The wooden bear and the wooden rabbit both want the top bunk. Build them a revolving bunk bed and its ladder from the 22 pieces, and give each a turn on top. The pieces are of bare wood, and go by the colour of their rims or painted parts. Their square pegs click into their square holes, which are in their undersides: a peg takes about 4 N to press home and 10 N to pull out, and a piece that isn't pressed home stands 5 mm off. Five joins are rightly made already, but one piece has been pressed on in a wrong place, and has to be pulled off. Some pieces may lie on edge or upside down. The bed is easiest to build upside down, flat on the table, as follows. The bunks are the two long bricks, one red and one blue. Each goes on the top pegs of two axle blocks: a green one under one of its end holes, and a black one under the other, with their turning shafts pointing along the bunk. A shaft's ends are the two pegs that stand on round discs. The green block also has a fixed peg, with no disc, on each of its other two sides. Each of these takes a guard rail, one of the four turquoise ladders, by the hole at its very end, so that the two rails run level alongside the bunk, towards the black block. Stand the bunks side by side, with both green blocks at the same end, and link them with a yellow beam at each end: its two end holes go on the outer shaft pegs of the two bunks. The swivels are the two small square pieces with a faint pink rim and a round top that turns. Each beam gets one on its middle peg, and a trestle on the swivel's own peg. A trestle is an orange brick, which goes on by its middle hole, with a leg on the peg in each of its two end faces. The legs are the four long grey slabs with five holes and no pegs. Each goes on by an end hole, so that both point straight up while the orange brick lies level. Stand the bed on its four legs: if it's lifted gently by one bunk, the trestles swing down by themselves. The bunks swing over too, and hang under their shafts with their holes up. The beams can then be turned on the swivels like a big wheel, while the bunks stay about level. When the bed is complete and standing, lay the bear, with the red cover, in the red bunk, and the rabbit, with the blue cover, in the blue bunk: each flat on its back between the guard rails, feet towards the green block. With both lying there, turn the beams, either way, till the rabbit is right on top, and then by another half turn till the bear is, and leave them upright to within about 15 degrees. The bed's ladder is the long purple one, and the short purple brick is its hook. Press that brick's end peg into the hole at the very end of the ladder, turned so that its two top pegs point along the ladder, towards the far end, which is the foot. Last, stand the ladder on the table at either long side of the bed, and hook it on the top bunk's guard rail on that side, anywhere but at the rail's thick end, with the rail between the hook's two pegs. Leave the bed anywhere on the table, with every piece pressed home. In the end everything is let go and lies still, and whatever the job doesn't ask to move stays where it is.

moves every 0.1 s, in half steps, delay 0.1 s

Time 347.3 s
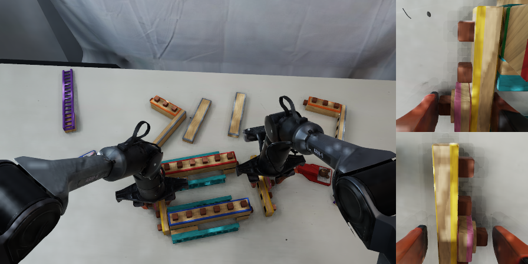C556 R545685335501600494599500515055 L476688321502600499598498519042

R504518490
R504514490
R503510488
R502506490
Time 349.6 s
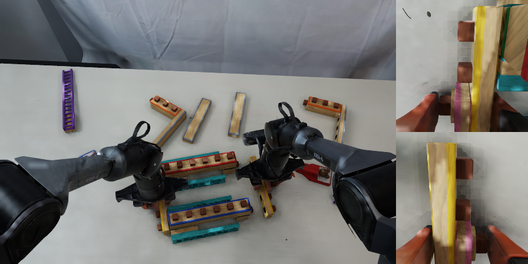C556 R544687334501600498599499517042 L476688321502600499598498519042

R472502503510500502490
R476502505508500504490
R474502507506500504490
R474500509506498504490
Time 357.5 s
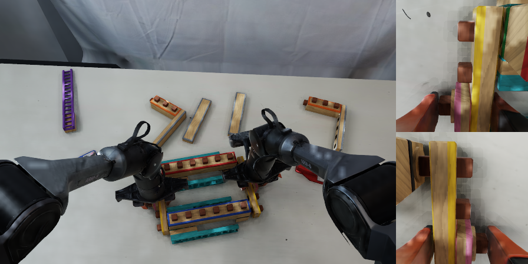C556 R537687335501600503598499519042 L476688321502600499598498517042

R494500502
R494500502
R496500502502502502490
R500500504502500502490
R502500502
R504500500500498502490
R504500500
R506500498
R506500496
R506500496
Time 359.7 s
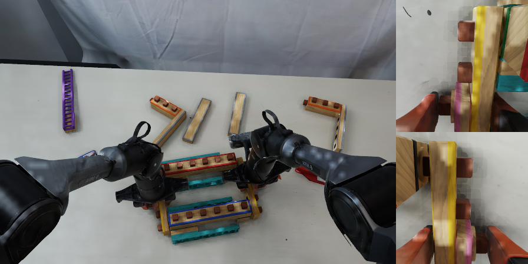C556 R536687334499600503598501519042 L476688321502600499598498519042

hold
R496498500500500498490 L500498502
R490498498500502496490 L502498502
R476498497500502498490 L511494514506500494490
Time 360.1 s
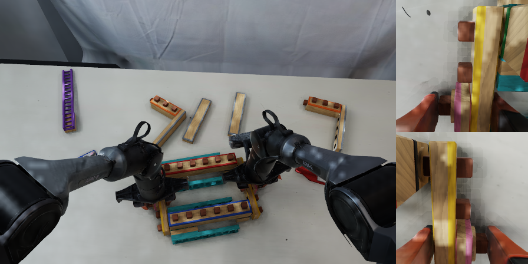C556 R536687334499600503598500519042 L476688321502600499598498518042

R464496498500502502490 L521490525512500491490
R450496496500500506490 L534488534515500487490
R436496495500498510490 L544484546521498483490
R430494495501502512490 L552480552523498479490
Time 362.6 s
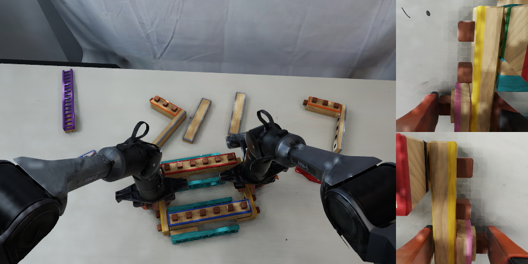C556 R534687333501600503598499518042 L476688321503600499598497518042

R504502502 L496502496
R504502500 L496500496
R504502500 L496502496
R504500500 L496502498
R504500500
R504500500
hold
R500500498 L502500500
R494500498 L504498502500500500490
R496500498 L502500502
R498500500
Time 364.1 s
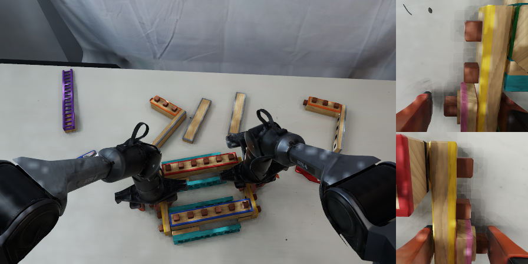C556 R535687334502600503598497519042 L476688320503600499598498518056

R492500496 L504496506
R492500496 L506496506
R492500498 L504496506
R492500498 L504476508
R494500498 L504458506
R494500498 L507420516504504496500
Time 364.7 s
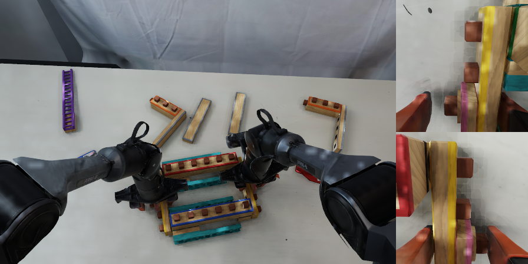C556 R535687334502600502598497519042 L476687320502600498598498518056

R494500498 L509390526506508494500
R496500498 L521378561515524487500
L532380591523540483500
L536402618533554482500
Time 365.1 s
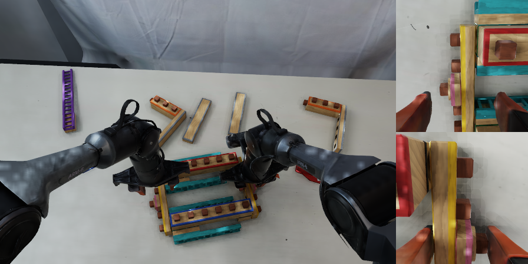C556 R535687334502600502598497519042 L479672327507600502599493512056

L536420632539560482500
L530468639543564486473
L527502645547564488473
L517540641550558492485
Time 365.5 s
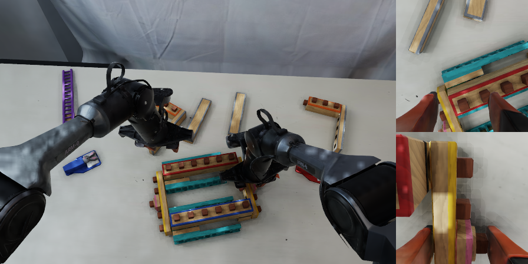C556 R535687334502600502598497519042 L483661348519597518596485478038

L508558636550550496500
L501558612546538500500
L496550594540528502500
L495534572532518503500
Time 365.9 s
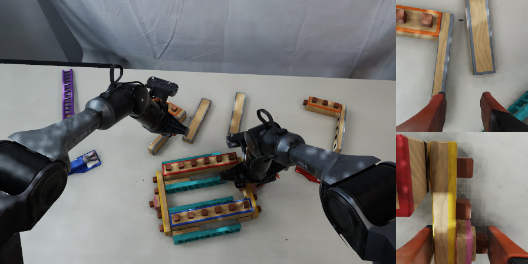C556 R535687334502600502598497519042 L483673367527591532586492450030

L497526554524514503500
L502518538518508501500
L507512530514504499500
L507502524510502498500
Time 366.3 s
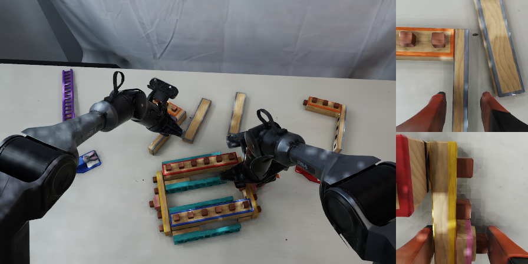C556 R535687334502600502598498519042 L482680374528588538582499443030

L507494518508500498500
L507488516508500498500
L507486514508500498500
L505486514508500498500
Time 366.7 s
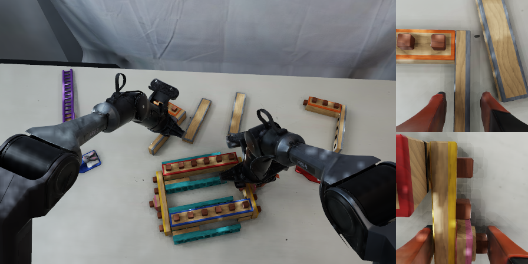C556 R535687334502600502598498519042 L482681375528588539582499443030

L505486514508500498500
L505488512506500498500
L502492506
L502494502
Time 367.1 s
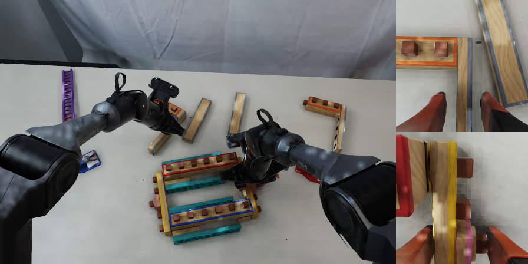C556 R535687334502600502598498519042 L482680376529586541582500443030

L500498500
hold
hold
L506512506
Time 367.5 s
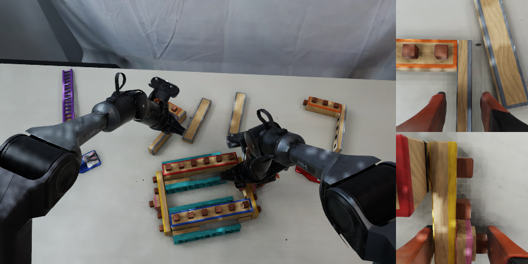C556 R535687334502600502598498519042 L483680377529586542582500443030

L511524512
L513532515
L510528510
L512526505
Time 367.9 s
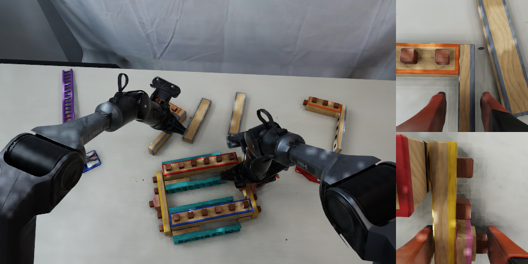C556 R535687334502600502598498519042 L483683379529586542582500443030

L512522505
L512520505
L510520506
L510520506
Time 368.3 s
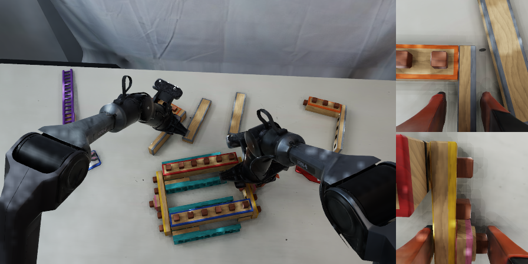C556 R535687334502600502598498519042 L484686380529586542582500443030

L510518504
L510518504
L508514502
L508510500
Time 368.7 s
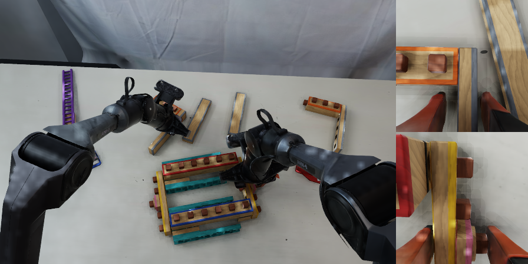C556 R535687334502600502598498519042 L485688381529586542582500443030

L506506498
L506502498
L506504498498502500470
L506504498498502500470
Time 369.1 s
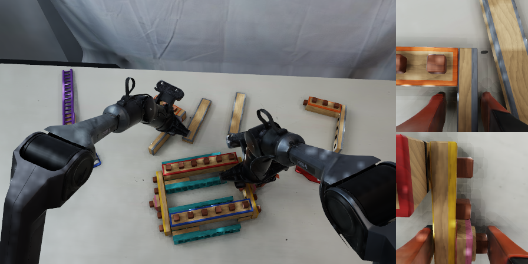C556 R535687334502600502598498519042 L485688381529586542582500443022

L504504498498502500485
L504504496498502500485
L504504496498502500485
L502504496
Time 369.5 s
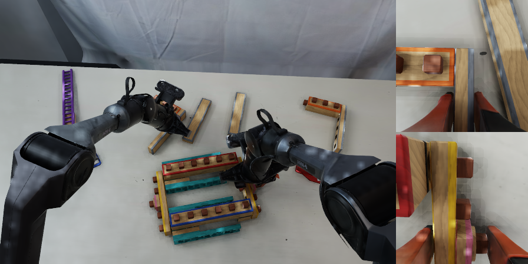C556 R535687334502600502598498519042 L485688381529586542582500443015

L502504498
L502504498
L500504496
L500504496
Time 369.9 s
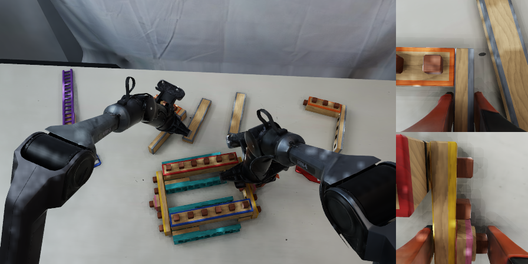C556 R535687334502600502598498519042 L486688381530586542582500442015

L500504496
L500504496
L500504496
L500502496
hold
L500502496
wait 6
R500500500500500500515
R500500500500500500515
R500500500500500500513
hold
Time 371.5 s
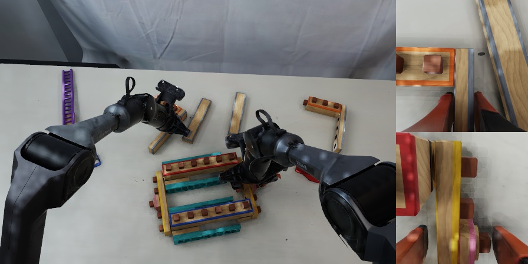C556 R534687333502600502598498519056 L486688381530586542581500442015

R504500504
R504500504
R504500504
R504482504 L500494500
R502464504 L500484500
R500428508504502500500 L500472500
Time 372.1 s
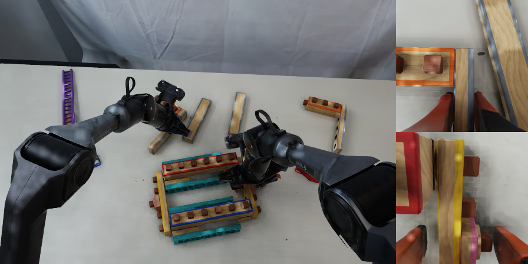C556 R534686333502600502598498519056 L486688381530586542581500442015

R499400518506502500500 L500458502
R507390558520512493500 L498448508
R516394593531520487500 L499438514506498500490
R526410623543530482500 L499430522510500498490
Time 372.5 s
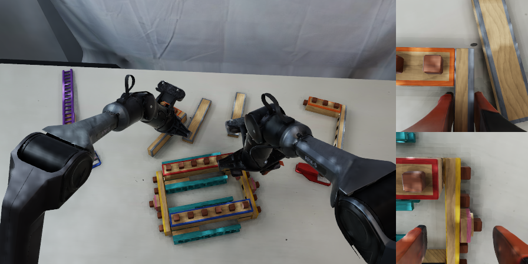C556 R534670340504599510599495514056 L486686377529589536582497442015

R528422637549534480500 L499426528514500497490
R531452645553538482489 L499428530514500497490
R529472649557540483489 L497434530514498497490
R517504647562534491494 L497446530514498497490
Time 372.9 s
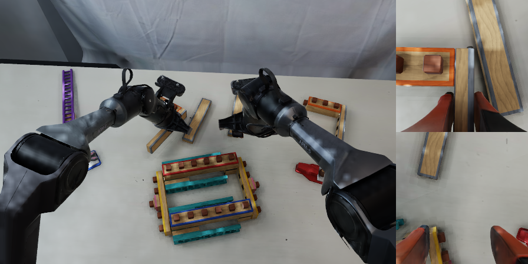C556 R538661360516593532599485494049 L486681377529589536581497442015

R499526652566526497500 L495454530514498497490
R478548631558514505500 L495460528514500499490
R463560610549504512500 L497460528514500499490
R458556580537496512500 L497460528514498497490
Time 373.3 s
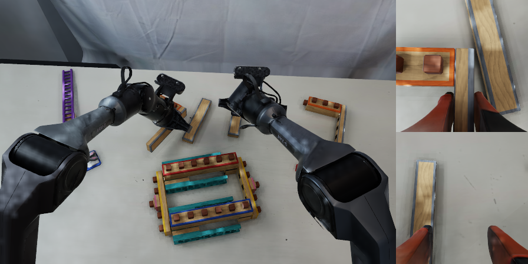C556 R539669383525578558596489472046 L486680377529589536581497442015

R455548560529492513500 L497460528514498497490
R462534544521492511500 L497464526512498497490
R466526536514492509500 L499476520508500498490
R475516529510494506500 L499488514
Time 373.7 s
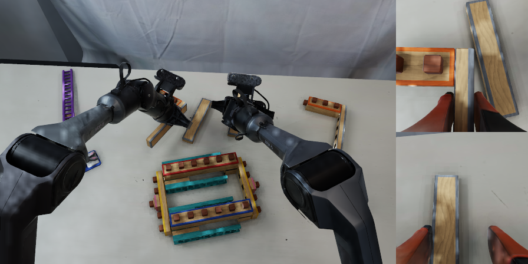C556 R534678390519572566596498474046 L486675380530587540581499442015

R483512527508494504500 L498498506
R489504521506496502500
R491498514
R495494512
